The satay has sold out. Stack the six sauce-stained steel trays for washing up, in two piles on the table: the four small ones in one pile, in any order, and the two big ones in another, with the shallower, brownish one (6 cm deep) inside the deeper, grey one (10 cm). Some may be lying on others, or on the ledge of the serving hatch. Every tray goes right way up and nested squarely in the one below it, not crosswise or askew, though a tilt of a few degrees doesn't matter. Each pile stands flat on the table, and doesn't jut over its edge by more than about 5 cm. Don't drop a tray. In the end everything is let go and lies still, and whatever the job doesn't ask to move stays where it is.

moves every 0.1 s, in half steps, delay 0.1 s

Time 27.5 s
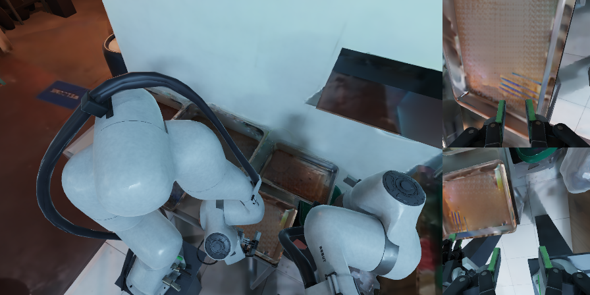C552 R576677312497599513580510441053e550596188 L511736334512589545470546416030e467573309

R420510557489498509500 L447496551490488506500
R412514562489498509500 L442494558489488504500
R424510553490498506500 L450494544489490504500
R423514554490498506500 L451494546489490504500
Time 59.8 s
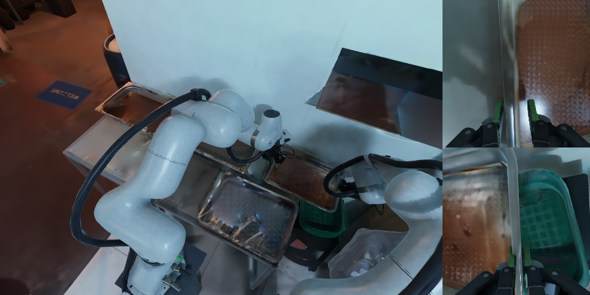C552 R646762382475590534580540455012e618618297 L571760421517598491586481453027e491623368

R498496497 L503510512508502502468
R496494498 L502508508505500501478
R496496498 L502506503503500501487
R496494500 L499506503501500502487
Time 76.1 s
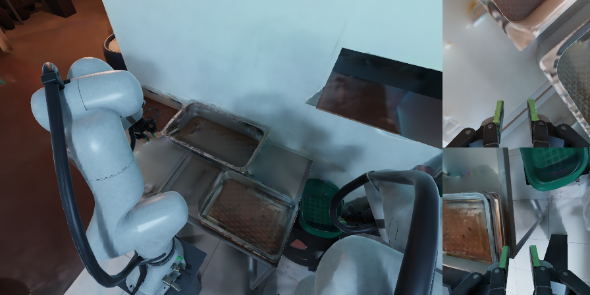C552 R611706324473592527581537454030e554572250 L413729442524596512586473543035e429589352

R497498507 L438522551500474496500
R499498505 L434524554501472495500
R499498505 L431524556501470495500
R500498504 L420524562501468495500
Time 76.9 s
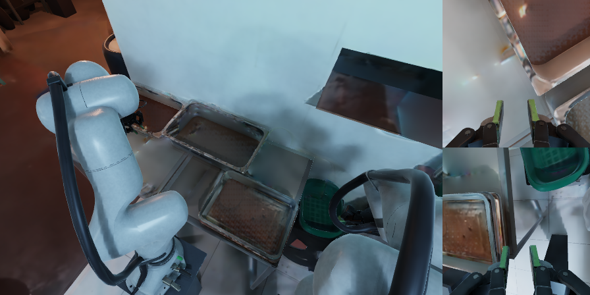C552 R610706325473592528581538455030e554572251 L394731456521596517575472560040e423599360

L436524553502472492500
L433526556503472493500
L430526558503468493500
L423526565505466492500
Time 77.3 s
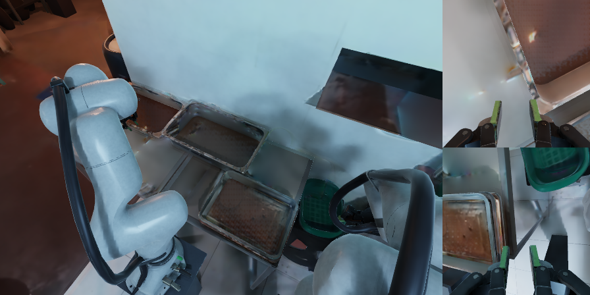C552 R610706325473592528581538455030e554572251 L383732464519596520567472569040e419606364

L436524553505472492500
L432526557505472492500
L432528557505470492500
L430526558505468492500
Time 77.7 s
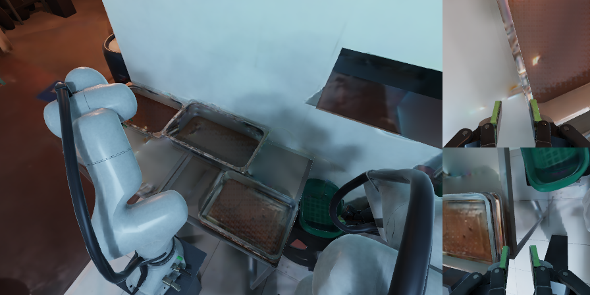C552 R611706325473592528581538455030e554572251 L375732470518596523561471574040e417612367

L436526553505472492500
L443526546505474492500
L451526539505478492500
L457524533505480492500
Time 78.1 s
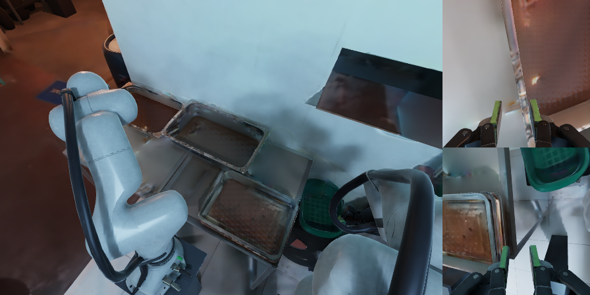C552 R610706325473592528581538455030e554572251 L367733477516596525553471579040e414619370

L464524529505482492500
L468522524505482492500
L470522520505484492500
L471520518505484492500
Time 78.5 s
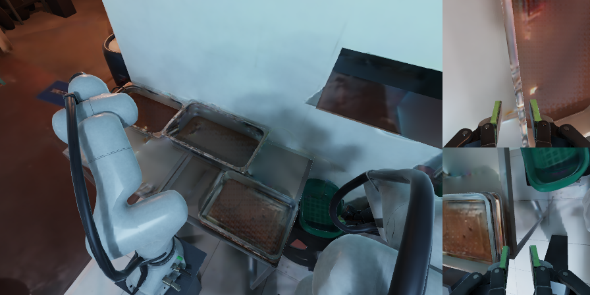C552 R610706325473592528581538455030e554572251 L365734479515595526550470581040e413623371

L470520516505484492500
L472520515505484492500
L478520511503486493500
L484520508503488493500
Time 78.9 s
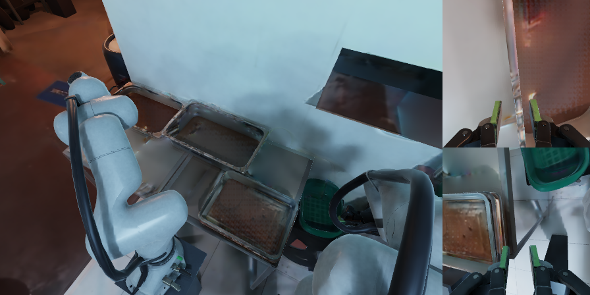C552 R610706325473592528581538455030e554572251 L362734481515595527548470582040e413626372

L486520504503490493500
L489518502503490493500
L488518500503490493500
L488518500503490493500
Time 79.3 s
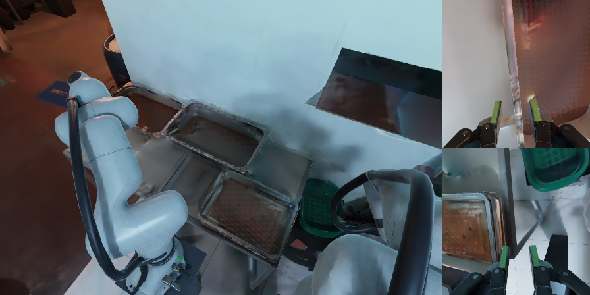C552 R610706325473592528581538455030e554572251 L362735482515595527547469583040e412627372

L490516499504492495500
L493512500502494496500
L498506504
L500500507
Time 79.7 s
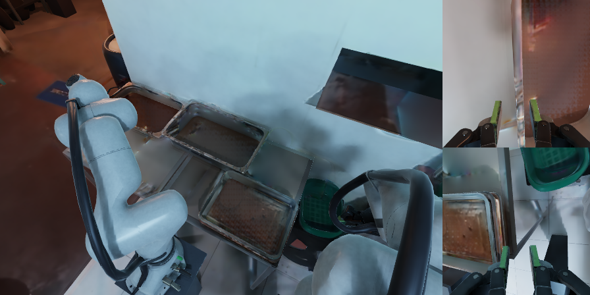C552 R610706325473592528581538455030e554572250 L360737481516595528544468584040e411628372

L502496508
L503496505
hold
hold
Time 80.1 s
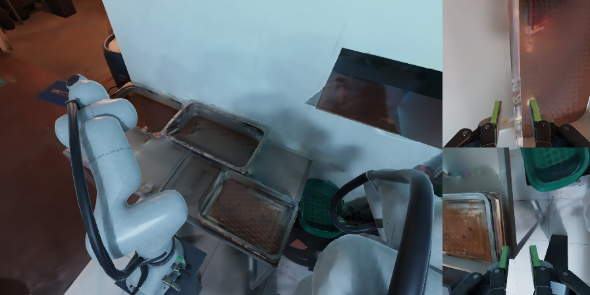C552 R610706325473592528581538455030e554572250 L361737482516594528543467584040e411629372

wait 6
L505524504
L509546511
L512572521
L511590531
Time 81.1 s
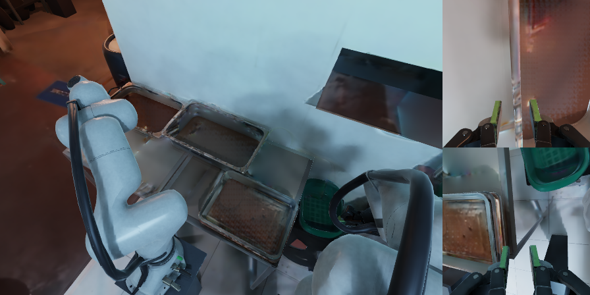C552 R610706325473592528581538455030e554572250 L362742483517594528543467584040e411633373

L507578531
L504578535
L504576537
L504568537
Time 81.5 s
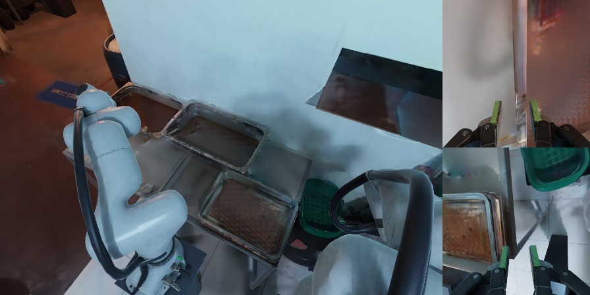C552 R610706325473592528581538455030e554572250 L364753485518594528542467584040e411642375

L506564536
L503544528
L499526522
L497510514
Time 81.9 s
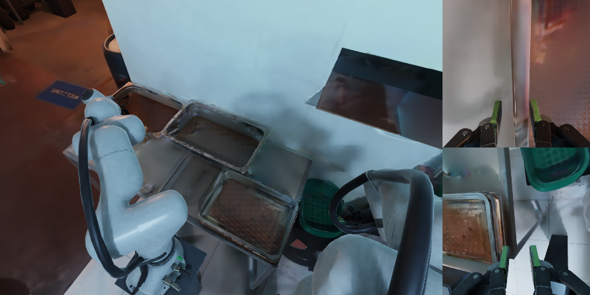C552 R610706325473592528581538455030e554572250 L365761489517594530542466584040e411651376

L496502509
L498500504498502504460
L500500500497502502460
L503502498497502502462
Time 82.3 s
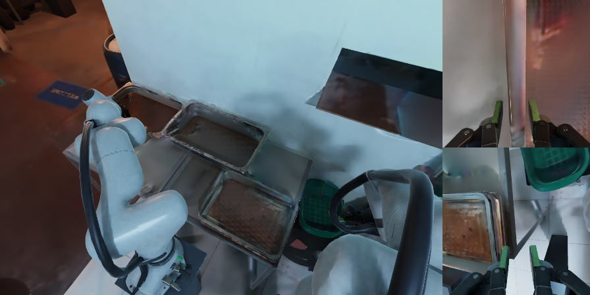C552 R610706325473592528581538455030e554572250 L364760490516594531542465584027e411653376

L502502496496502500473
L503504493496502500483
L501504495497500499484
L501504495497500499484
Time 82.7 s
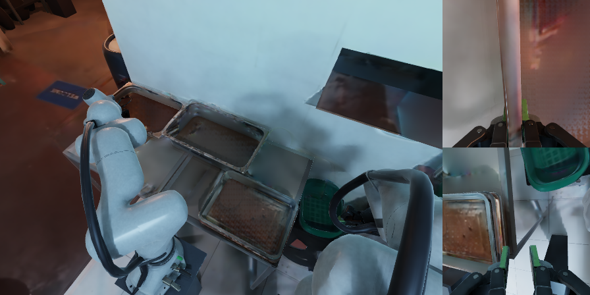C552 R610706325473592528581538455030e554572250 L364760490516594530543466583016e411654376

L501504495
L501504495
L501504495
L501504495
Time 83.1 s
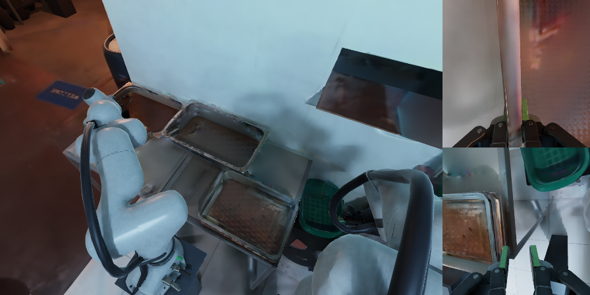C552 R610706325473592528581538455030e554572250 L364760490516594529543466584016e411653376

L501504495
L502494496503500498490
L503484498509500495490
L502464496512500493490
L501444495517500490490
L497426490516500492490
L494408490515500493490
L495410496514500496490
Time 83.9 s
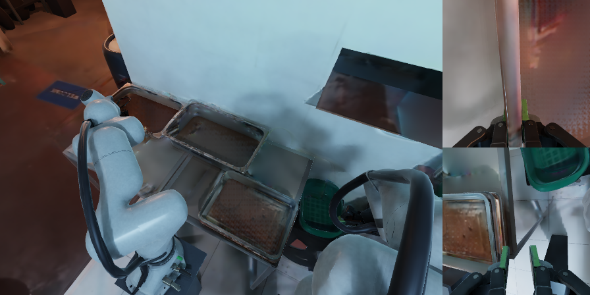C552 R610706325473592528581538455030e554572250 L364759488518593530542465584016e410650375

L500418504515502498490
L504430511515502498490
L505434520518504499490
L506434525518502499490
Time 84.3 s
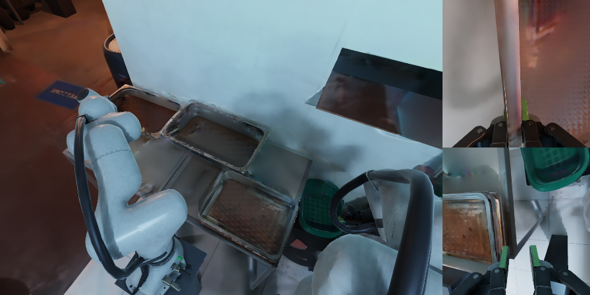C552 R610706325473592528581538455030e554572250 L363757485519594529541465584016e409645375

L507434526518502499490
L506436525518502499490
L503444521513504499490
L502460511509504499490
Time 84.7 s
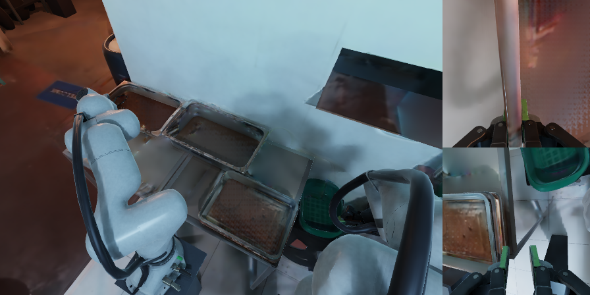C552 R610706325473592528581538455030e554572250 L364751488519592535541460582016e409642374

L499478503
L497496499
L497508499
L498512501
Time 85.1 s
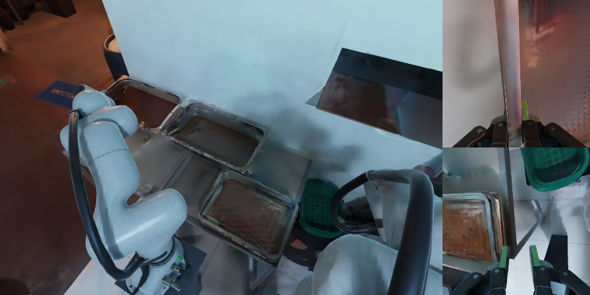C552 R610706325473592528581538455030e554572250 L364748488520591536542458581016e409638373

L498508504
L497504507
L496502509
L496502509
L496502509
L498502508
L498502508
L497504507
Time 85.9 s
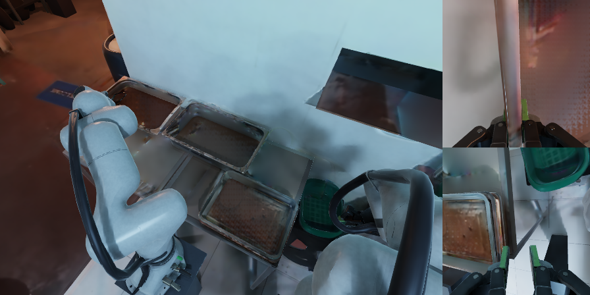C552 R610706325473592528581538455030e554572250 L364748488520591536542459581016e409639373

L499504505
L499502503
hold
hold
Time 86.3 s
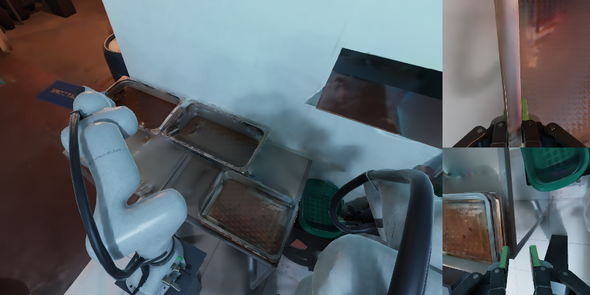C552 R610706325473592528581538455030e554572250 L364749488520591537542458581016e408639373

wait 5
L487498471
L473498444
L474498441
L466494420
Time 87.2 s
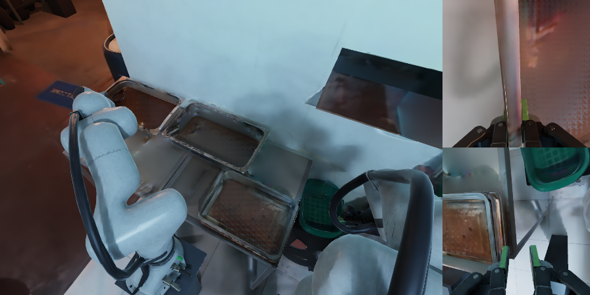C552 R610706325473592528581538455030e554572250 L360750485519591537541458581016e407638372

L468488407
L469482397
L483480414
L486478410
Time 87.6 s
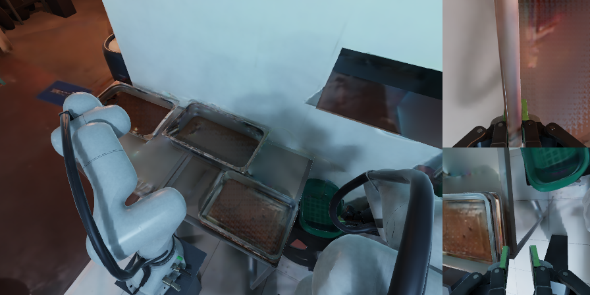C552 R610706325473592528581538455030e554572250 L353750474519591537540459582016e403634369

L487480408
L483480398
L490482413
L487482408
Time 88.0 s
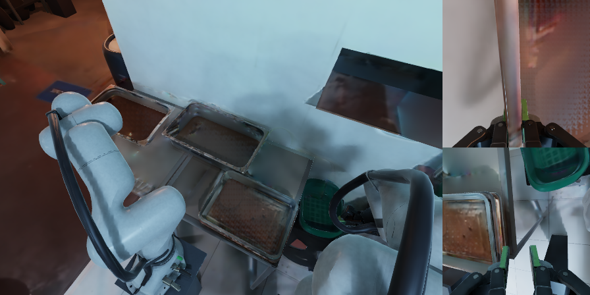C552 R610706325473592528581538455030e554572250 L347750464519591537540459582016e400628364

L487480405
L483480398
L491480412
L489480408
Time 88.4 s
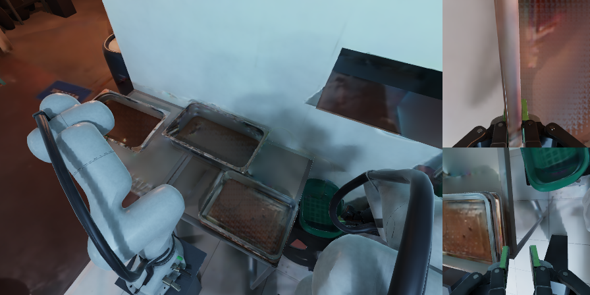C552 R610706325473592528581538455030e554572250 L342750454519591537540459582016e397624360

L488480407
L486480399
L493480415
L490478410
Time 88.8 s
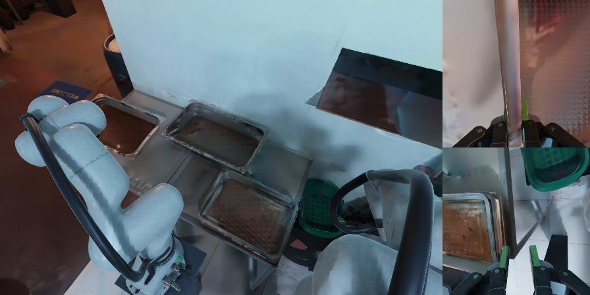C552 R610706325473592528581538455030e554572250 L337750443518591537540459582016e395621356

L491478407
L490478401
L498480415
L506480410501506497490
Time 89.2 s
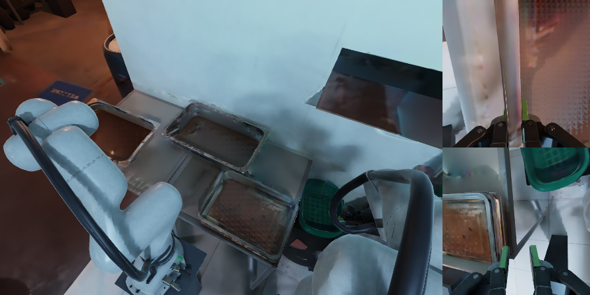C552 R610706325473592528581538455030e554572250 L331750431518591537540459582016e392617350

L515480405500506496490
L521480394500506496490
L524478411501506497490
L544476410
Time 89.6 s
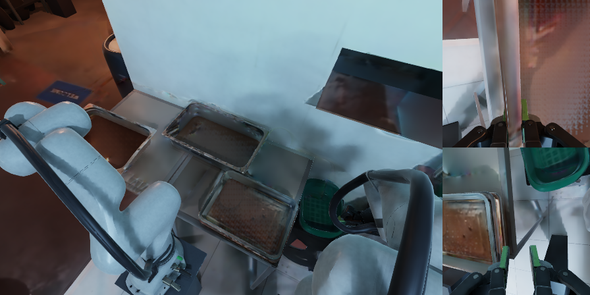C552 R610706325473592528581538455030e554572250 L329750421518591536541460582016e391614346

L565476414
L584476410
L577476423498504497490
L588474426498506497490e540428469
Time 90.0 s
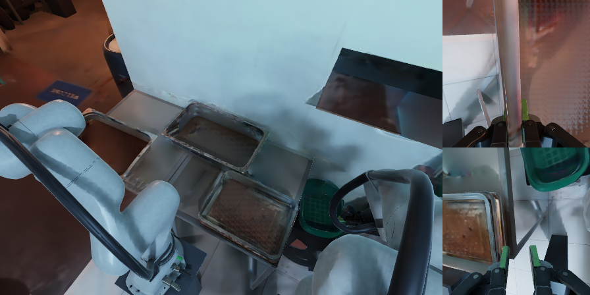C552 R610706325473592528581538455030e554572250 L335750411519591536541459582016e392608342

L597472432
L608472431
L593472442
L598472441497506499490
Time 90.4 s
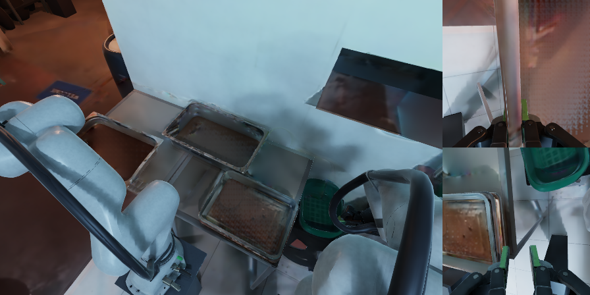C552 R610706325473592528581538455030e554572250 L346750405519591536541460582016e396603340

L601472439
L609472437
L593472444
L596472442499506498490
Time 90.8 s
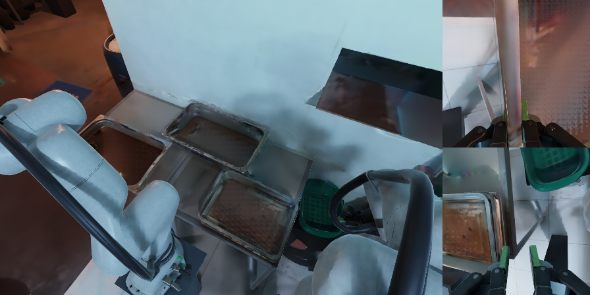C552 R610706325473592528581538455030e554572250 L356750401519592535540460582016e399598338

L596470442
L604470440
L587470447500506500490
L591472445500506500490
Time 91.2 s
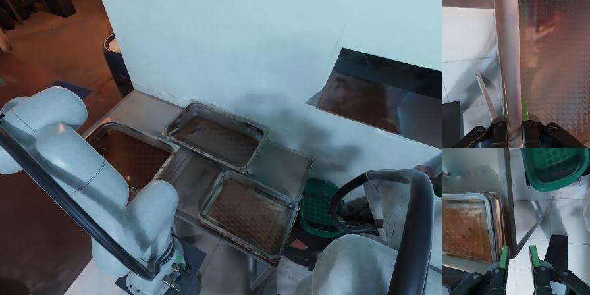C552 R610706325473592528581538455030e554572250 L368750395519592534540461583016e402594336

L594474446500506500490
L601476444500506500490
L586476453499508498490
L583486452500508500490
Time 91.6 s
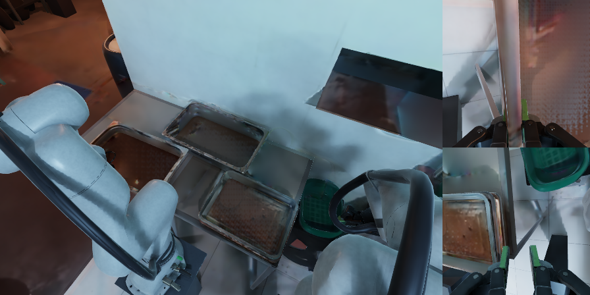C552 R610706325473592528581538455030e554572250 L379750390519592533540462583016e404592335

L576492456502508499490
L573498458502506499490
L568498462502508499490e516484492
L554498470502508499490e516486495
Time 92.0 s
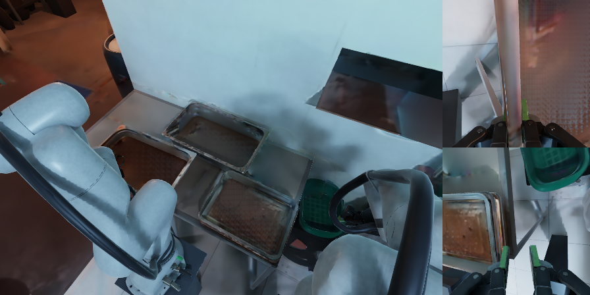C552 R610706325473592528581538455030e554572250 L389752385519593533540463584016e405591334

L545500478502508499490
L536502483503508501490
L532504488503508501490
L532506490503508498490
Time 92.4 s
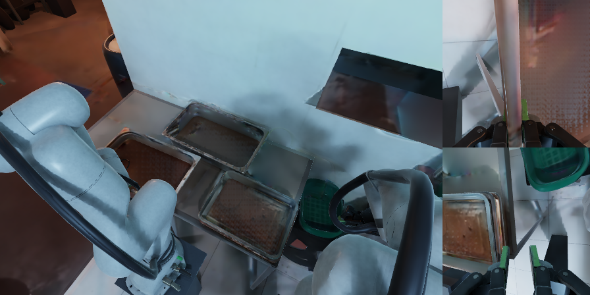C552 R610706325473592528581538455030e554572250 L392754382518593532541463584016e405591335

L530508491503506498490
L528508492503506498490
L525508494503506498490
L520504498503506498490
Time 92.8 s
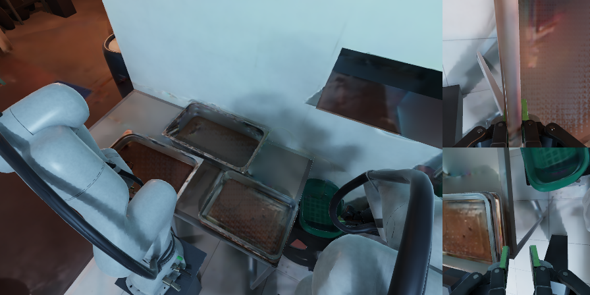C552 R610706325473592528581538455030e554572250 L395756381518593531541464584016e404592335

L514500501506506499490
L509496504506506499490
L508494505506506499490
L508492505506506499490
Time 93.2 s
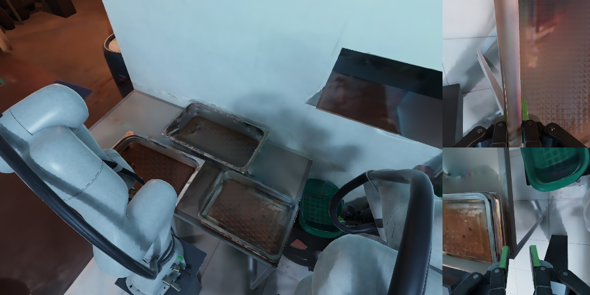C552 R610706325473592528581538455030e554572250 L396756380519593531541464584016e403593335

L508492505506506499490
L508492505503504498490
L508494502
L508494502
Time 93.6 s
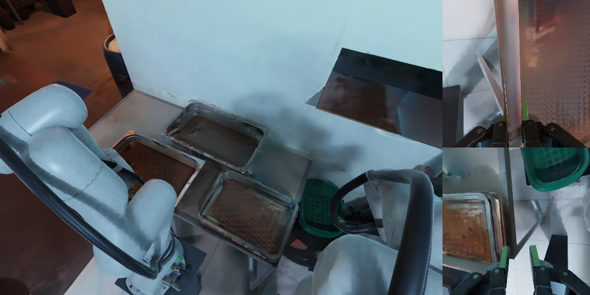C552 R610706325473592528581538455030e554572250 L396756381519593532542463583016e403593335

L507494500
L506496499
L505496497
L502496496
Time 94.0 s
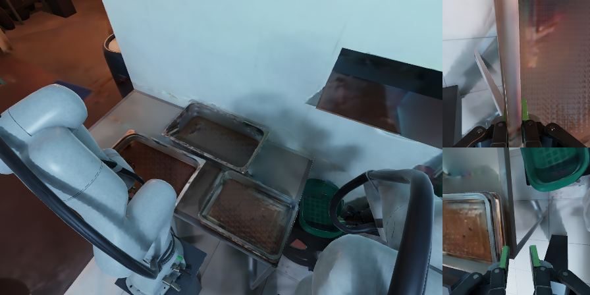C552 R610706325473592528581538455030e554572250 L396756381520592533542462582016e403593335

L502496496
L501494497
L500494500
L500496500
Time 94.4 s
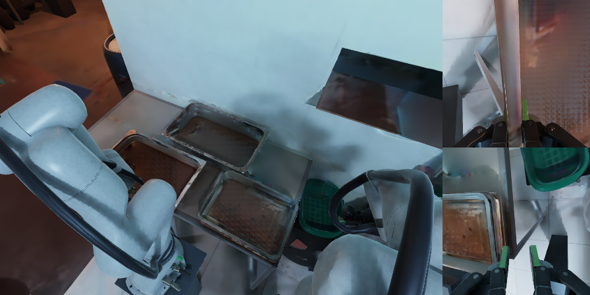C552 R610706325473592528581538455030e554572250 L397756381520592533543462582016e403593335

hold
hold
hold
hold
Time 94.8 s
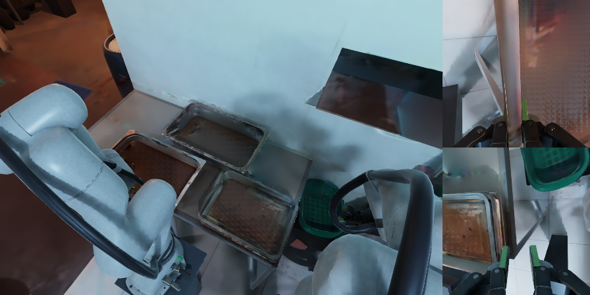C552 R610706325473592528581538455030e554572250 L397755381520592533542462582016e403592334

hold
R476504519 L499504503501500502490
R453506538498498501500 L499510505
R453508538 L499510505
R440508548497500499500 L499516505
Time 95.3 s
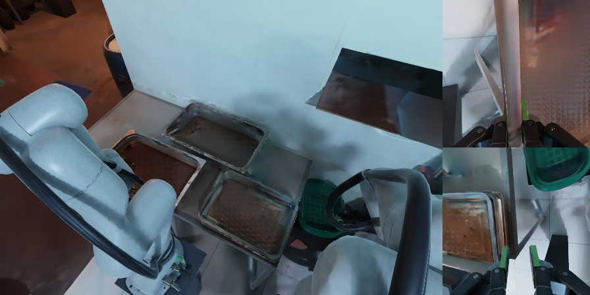C552 R606706328473592527582537456030e554572251 L397755381520592533542462582016e403592335

R437508554 L497522507
R428510562497502499500 L497526507
R440508552 L497528507
R439508553 L495526508
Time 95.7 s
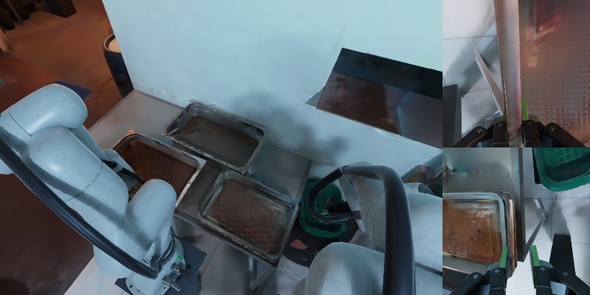C552 R597708334474593524583535456030e553572251 L397756381520592533542461582016e403593335

R436508560499504503500 L492524507
R428508567498504504500 L491522505
R437508559 L491520505
R433508559498502504500 L491520505499500503518
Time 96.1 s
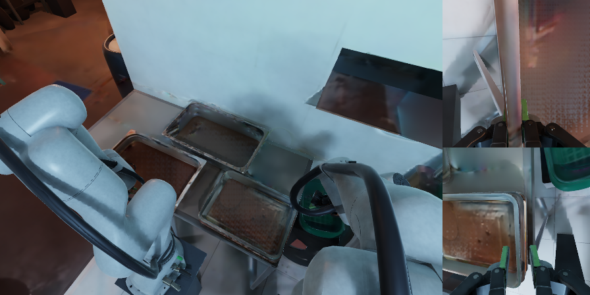C552 R588709341475594522583533455030e553572253 L397757381520592534542461582016e402594335

R431508560 L493518504499502503518
R423510565498502504500 L494514501499502503518
R435508555 L500514496497502502510
R432510555498500504500 L500498481
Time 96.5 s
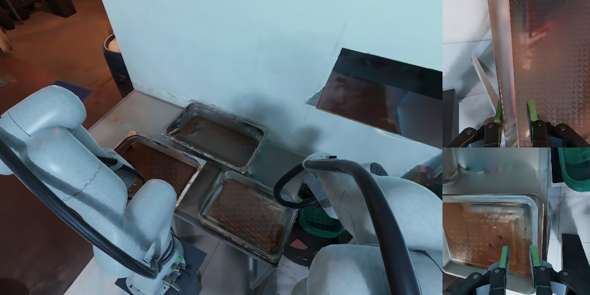C552 R578711348474594521583533455030e555572256 L395757384519591536543460581034e401594336

R430510554497500502500 L496482470493502500500
R421512559 L488464465493500500500
R433510552497500502500 L488460465
R430510551495500503500 L487440459
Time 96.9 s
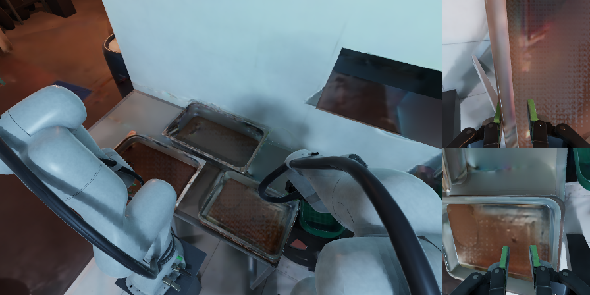C552 R568712354475595520584531455030e559572260 L394756383519592534543461581034e403593335

R427512553495500503500 L487426454
R418514558495500503500 L485412451
R429512549 L490422452
R424512548496502505505 L496428458496506500500
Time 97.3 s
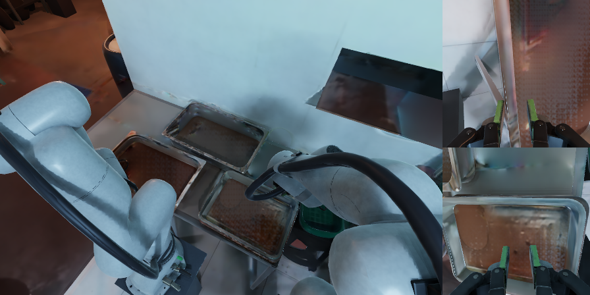C552 R558714360476596517585529455030e564574265 L390747381518592535544461581034e410587331

R422512549496502505505 L502438464496516500500
R414512554496502505505 L502444468494522501500
R429510545496502505500 L501456471494518501500
R429512545494502506500 L503466475493520504500
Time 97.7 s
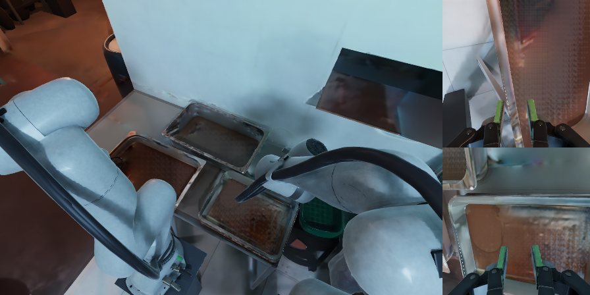C552 R546716365476596515585528455035e570576272 L388740380520592533552461576034e417581327

R429514545493502504500 L507476480493522504500
R419514548495502503500 L509480483491526505500
R431512541 L509486483490522503500
R429514541495502503500 L506488487493522504500
